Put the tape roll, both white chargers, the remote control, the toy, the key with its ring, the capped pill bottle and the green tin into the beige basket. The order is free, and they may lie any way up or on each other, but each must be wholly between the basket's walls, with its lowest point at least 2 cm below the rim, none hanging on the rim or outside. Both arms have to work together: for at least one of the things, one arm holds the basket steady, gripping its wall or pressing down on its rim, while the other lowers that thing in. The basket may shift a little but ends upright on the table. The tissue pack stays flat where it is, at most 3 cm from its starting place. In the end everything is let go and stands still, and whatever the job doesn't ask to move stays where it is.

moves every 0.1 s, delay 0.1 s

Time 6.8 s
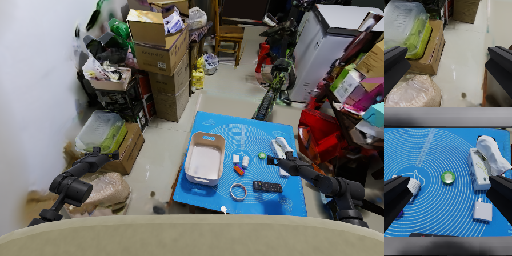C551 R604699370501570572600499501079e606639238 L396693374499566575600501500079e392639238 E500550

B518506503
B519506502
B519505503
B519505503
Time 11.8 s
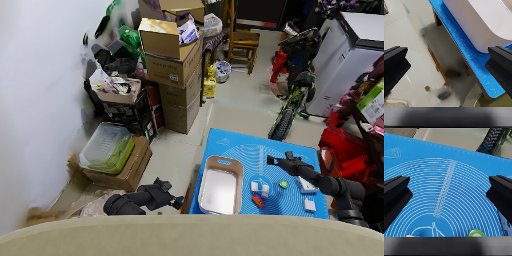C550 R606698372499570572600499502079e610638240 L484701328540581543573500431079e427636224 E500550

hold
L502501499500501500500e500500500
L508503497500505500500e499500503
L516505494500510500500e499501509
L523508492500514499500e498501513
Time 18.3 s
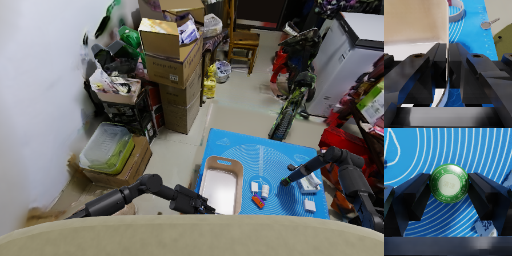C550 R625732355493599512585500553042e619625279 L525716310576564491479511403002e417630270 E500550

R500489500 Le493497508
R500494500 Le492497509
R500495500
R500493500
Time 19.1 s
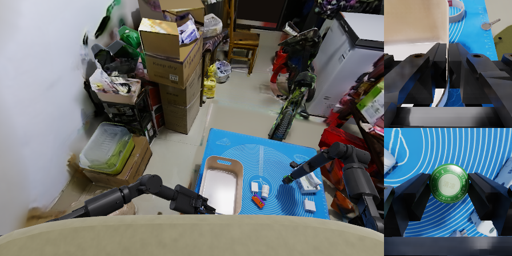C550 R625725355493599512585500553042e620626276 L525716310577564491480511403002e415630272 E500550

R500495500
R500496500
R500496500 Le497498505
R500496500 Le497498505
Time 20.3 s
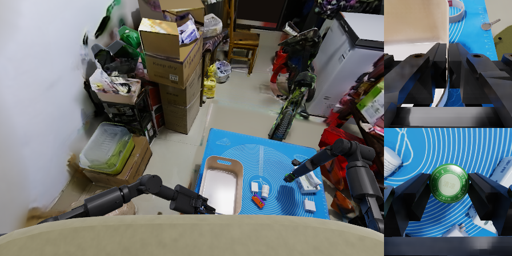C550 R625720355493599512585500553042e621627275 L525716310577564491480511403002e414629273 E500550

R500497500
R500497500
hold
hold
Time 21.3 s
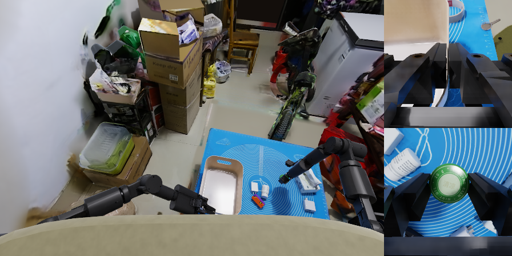C550 R607717350491599506572502569042e612628274 L525716310577564491480510403002e414629273 E500550

R381466474499466501500e441506494
R386455473501467501500e440501493
R401449474503472501500e445497493
R426454479503479501500e457495494
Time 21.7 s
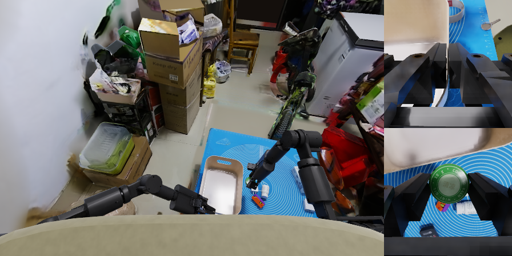C550 R564702340488599502536502593042e593630272 L525716310577564491480511403002e414629273 E500550

R456470487502488502500e474495497
R484488495501496501500e490498498
R497497499
hold
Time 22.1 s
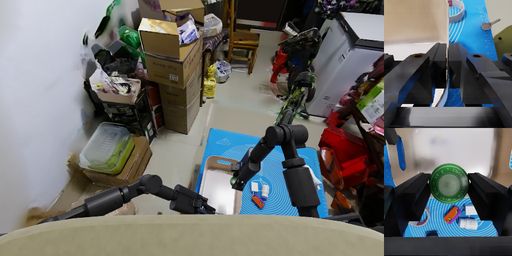C550 R548691335486599503522500598042e582629270 L525716310577564491480511403002e414629273 E500550

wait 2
R500506502e501500499
R499521505e501501499
R498538508e501501497
R499553507e501501497
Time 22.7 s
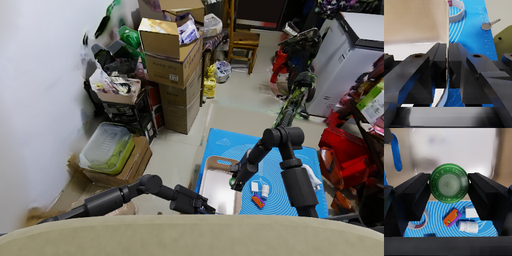C550 R548698337486599503522500598042e582629270 L525716310577564491480511403002e414629273 E500550

R500561503e501502496
R501563498e501502497
R501556494e501501497
R502544492e501501498
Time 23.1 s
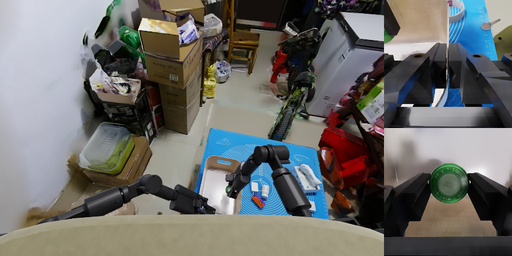C550 R548724337486599503521500598042e582629269 L525716310577564491480511403002e414629273 E500550

R501527493e501501498
R501510497e500500499
hold
hold
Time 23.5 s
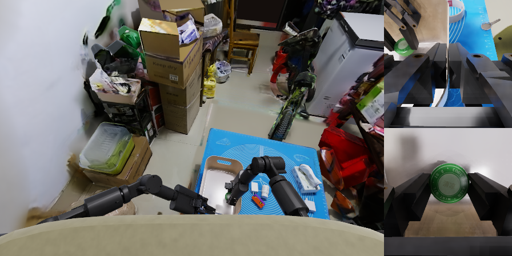C550 R548734334486599502522501598042e583630268 L525716310577564491480511403002e414629273 E500550

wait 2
R499505500
R500511500
R501511500
R500507500
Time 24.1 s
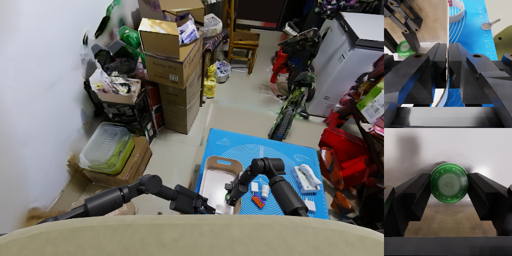C550 R549737334486599502522501598042e583629269 L525716310577564491480511403002e414629273 E500550

R500505500
R500504500
R500501500500500500518
R500499501500500500518
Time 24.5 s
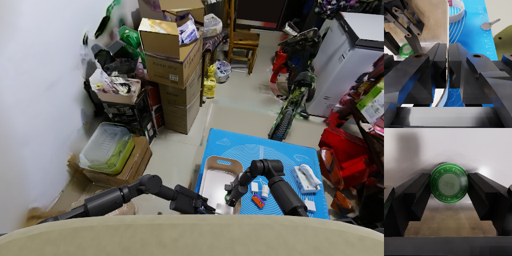C550 R549739334486599502522501598043e583629270 L525716310577564491480511403002e414629273 E500550

R500499500500500500514
Re505500501
R500494500e506501499
R501488501
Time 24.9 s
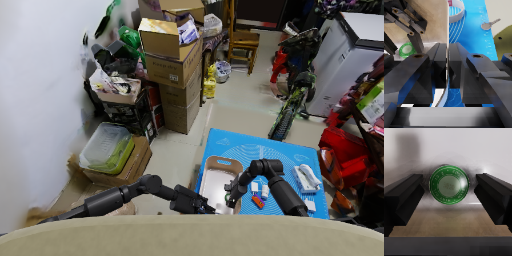C550 R548738334486599502521501598058e583629270 L525716310577564491480511403002e414629273 E500550

R500487500
R500487499
R499486499
R499487499
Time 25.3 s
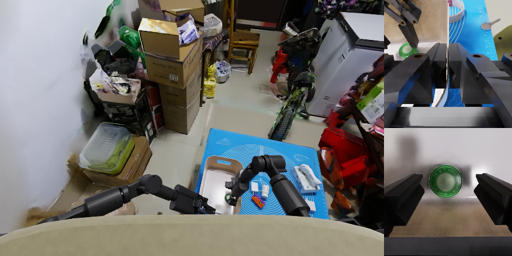C550 R549732335487599503521500598058e584630269 L525716310577564491480511403002e414629273 E500550

R499493500
R500498500
hold
hold
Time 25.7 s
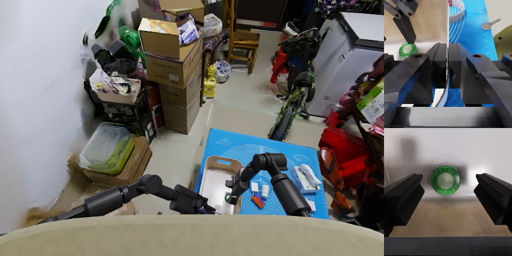C550 R549730335486599503521500598058e584630268 L525716310577564491480511403002e414629273 E500550

hold
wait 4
R499496498e500500498
R500485497499504499500e500501496
R501472493498509498500e499502493
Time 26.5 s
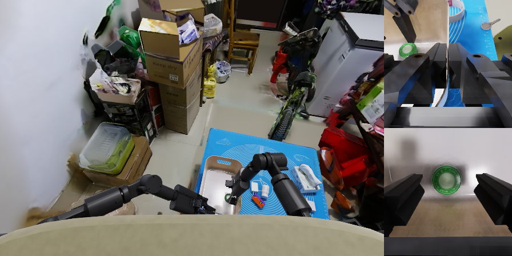C550 R548728335487599502523501597058e584630267 L525716310577564491480511403002e414629273 E500550

R501461488498512497500e498503490
R503454482498514496500e498503489
R504451478498516496500e499503489
R504452475498516496500e498503489
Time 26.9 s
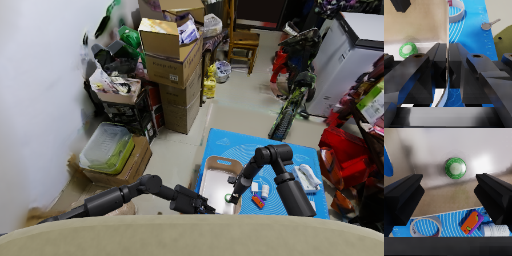C550 R550708327493600502546502589058e584632263 L525716310577564491480511403002e414629273 E500550

R505458475499515497500e498502490
R505468478499512498500e499502492
R503481485499507498500e499501496
R501493495e500500498
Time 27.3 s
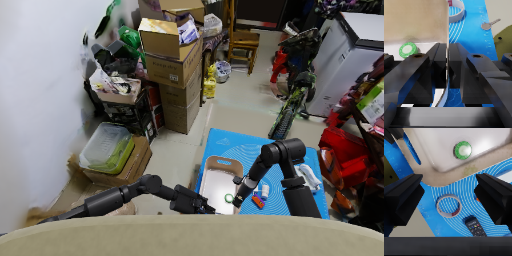C550 R552694319497600501560501580058e584633260 L525716310577564491480511403002e414629273 E500550

hold
hold
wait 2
R502509493500502500500e503503491
R506532476500509499500e510509469
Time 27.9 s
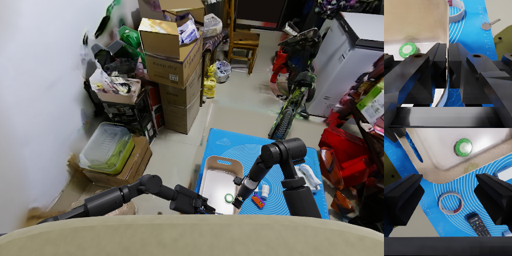C550 R552694318497600501562501579058e584633257 L525716310577564491480511403002e414629273 E500550

R511556453499516498500e517512446
R513566432499518498500e521509429
R511561422499517498500e522503426
R506546427499514499500e519496437
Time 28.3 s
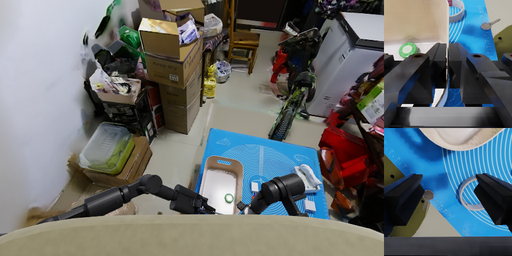C550 R556717296500600501579500561058e591637237 L525716310577564491480511403003e414629273 E500550

R503527449498508500500e512495459
R502510479e505497484
R501502497
hold
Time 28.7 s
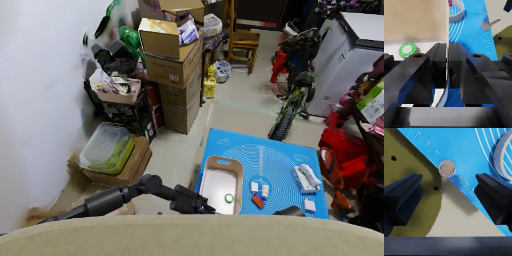C550 R558727279500600499585500553058e596635221 L525716310577564491480510403003e414629273 E500550

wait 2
R499505500500500500494
R498511501500500500494
R498514501500500500490
R498513501500500500495
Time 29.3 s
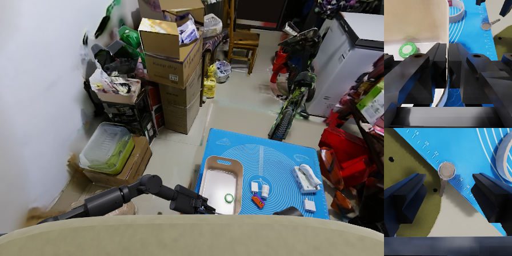C550 R558731279501600499585500553050e595636222 L525716310577564491480510403003e414629273 E500550

R499513501
R499513501500499500500
R499510501
R499509501
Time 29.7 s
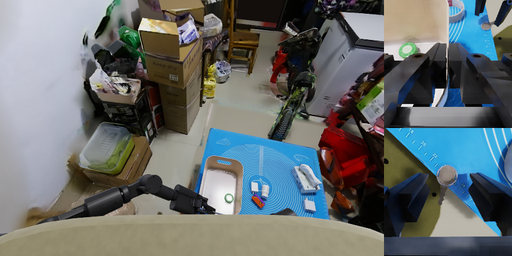C550 R557736279501600499585500553046e595636223 L525716310577564491480510403003e414629273 E500550

R500511500
R500508500
R500504500
R500503500
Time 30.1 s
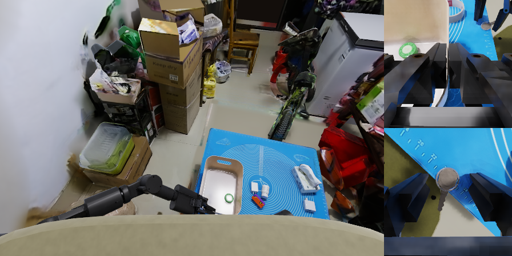C550 R557740279501600499585500553046e594636223 L525716310577564491480510403003e414629273 E500550

R500502500500500501494
R499501500500500501494
R499500500500500500489
R500500500500500500489
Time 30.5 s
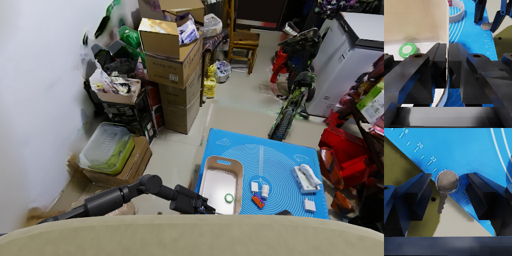C550 R557741280500600499585500553038e595636224 L525716310577564491480510403003e414629273 E500550

R500500500500500500489
R500500500500500500489
R500497500500500500489
R500494500500500500489
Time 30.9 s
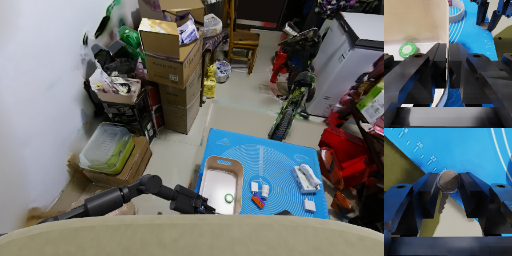C550 R557740280500600499585500553023e595636224 L525716310577564491480510403003e414629273 E500550

R501491503500500500489
R501488505500500500494
R501487506500500500494
R502488506500500500494
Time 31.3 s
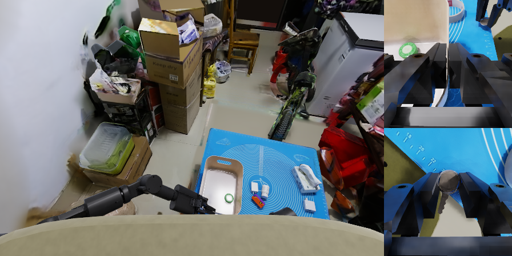C550 R557736281500600499585500553023e595636224 L525716310577564491480510403003e414629273 E500550

R502488506500500500504
R501492503
R500498501
hold
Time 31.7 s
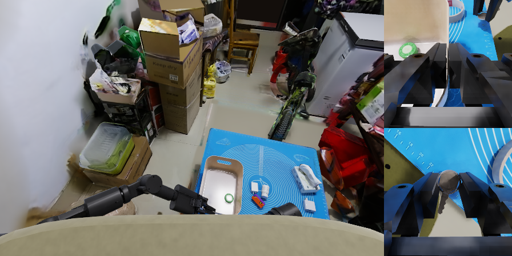C550 R557732283500600499585500553023e595636225 L525716310577564491480510403003e414629273 E500550

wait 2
R498496503e502500502
R493487512502502501500e506501510
R488475522504505503500e512502519
R486465526504505503500e517502529
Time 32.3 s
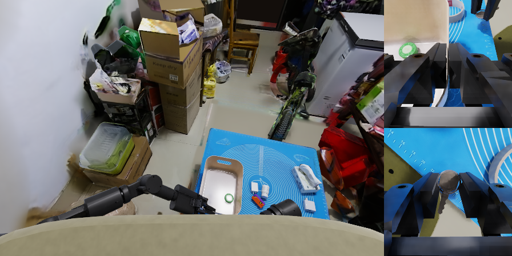C550 R555728286499600501586501551023e597637229 L525716310577564491480510403003e414629273 E500550

R486459525503505503500e520501538
R489455522503505502500e523498542
R497456515503505500500e524495543
R504459508502504499500e524492541
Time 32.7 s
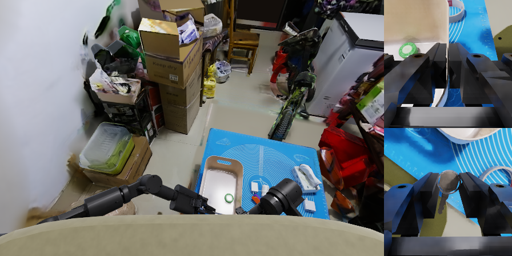C550 R550711296495600506591502542023e605636244 L525716310577564491480510403003e414629273 E500550

R510465503502503497500e523490538
R514472500501502496500e519489532
R514479498501501497500e515491524
R510488499501501498500e510494514
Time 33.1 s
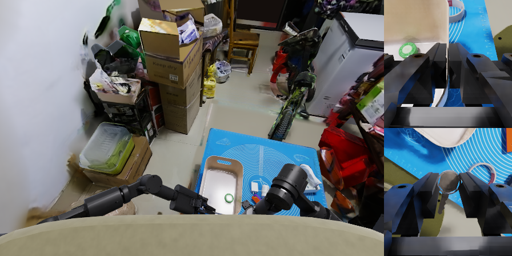C550 R555696297500600508593497537023e613633259 L525716310577564491480510403003e414629273 E500550

R504496501e503497506
hold
hold
hold
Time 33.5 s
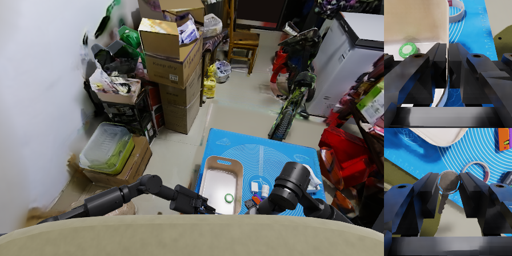C550 R556695297501600509593496537023e615632262 L525716310577564491480510403003e414629273 E500550

hold
R498501505501502500500e498500501
R493504520502505502500e494500503
R488508541505509504500e488501505
R485512558507513504500e482501507
R486515570508515505500e476500509
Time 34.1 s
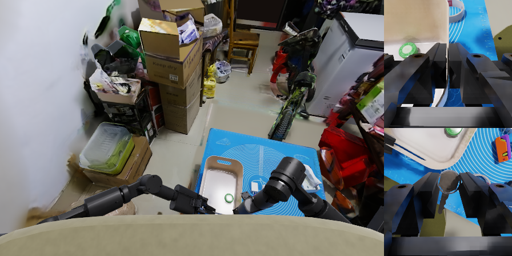C550 R552698309499599513596498527023e612632263 L525716310577564491480510403003e414629273 E500550

R488516578510516506500e474499510
R494518580510517505500e471498511
R499520576509517504500e468496512
R501523568508516504500e468494512
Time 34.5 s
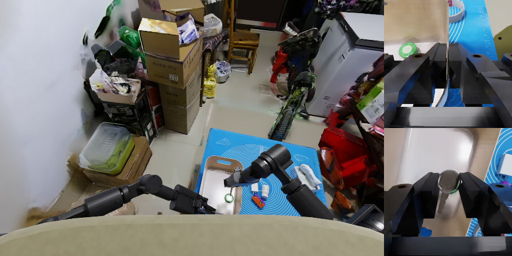C550 R548707346497596529600504499023e598631268 L525716310577564491480510403003e414629273 E500550

R501525557507513504500e469493511
R500525544506511503500e471493510
R497524531504508503500e474492509
R493522521503506503500e477492508
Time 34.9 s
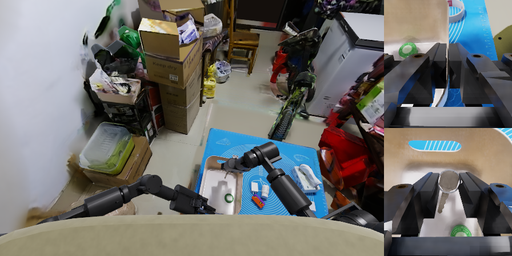C550 R548717364498593537598509484023e588629272 L525716310577564491480510403003e414629273 E500550

R492520513502505503500e481493506
R492515506501502502500e486494505
R494508503e492496503
R497503501e497498501
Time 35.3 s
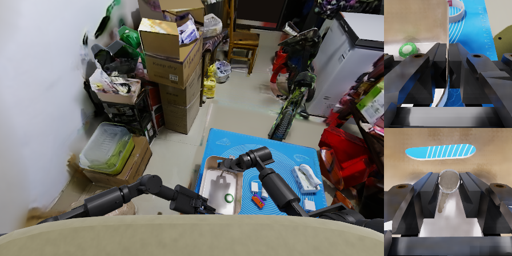C550 R545725369496592540597513479023e580626274 L525716310577564491480510403003e414629273 E500550

hold
hold
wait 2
R500505500
R500512499
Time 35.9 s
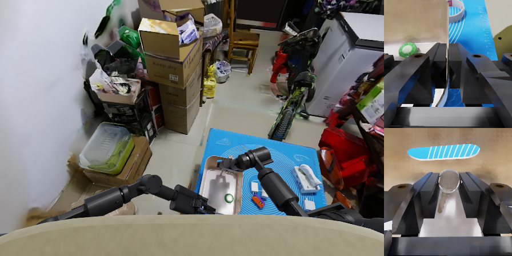C550 R545726369496592540597513479023e579626275 L525716310577564491480510403003e414629273 E500550

R500514500
R500513501
R500512501
R500513500
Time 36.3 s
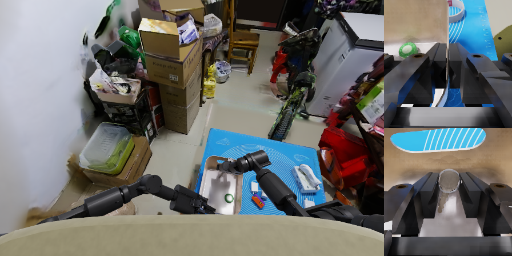C550 R545732369496592540597513479023e579624277 L525716310577564491480510403003e414629273 E500550

R500512500
R500508500
R500504501e504496508
R500502500500501501519e505498505
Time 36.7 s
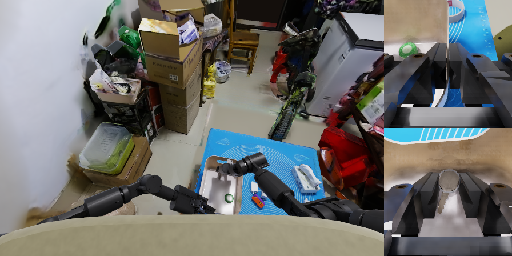C550 R544736369496592540597513479023e578622280 L525716310577564491480510403003e414629273 E500550

R500499501500500500519
R500499500500500500515
hold
R500494500
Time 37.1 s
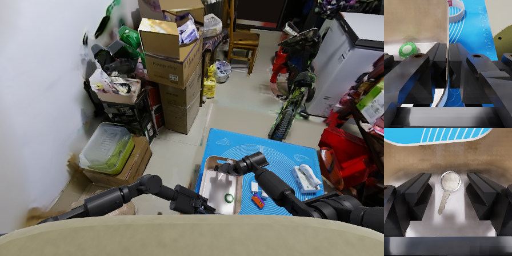C550 R544736370496591541597514478040e579622281 L525716310577564491480510403003e414629273 E500550

R500488500
R500488499
R500488499
R500487499
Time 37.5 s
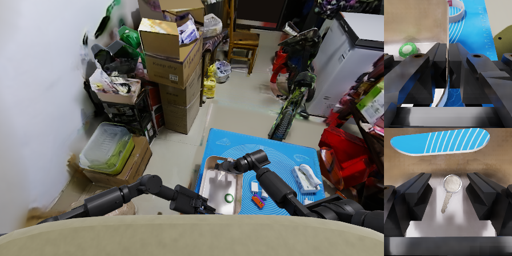C550 R544731370496591541597514478040e580624279 L525716310577564491480510403003e414629273 E500550

R500486499
R500486499
R500488499e508502499
R500488499e508501500
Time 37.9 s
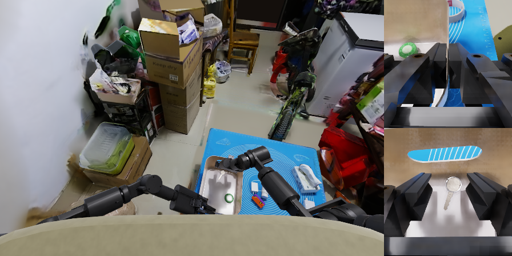C550 R544725370496591541597514478040e582625276 L525716310577564491480510403003e414629273 E500550

R501486500
R500486500
R500487499
R500488499
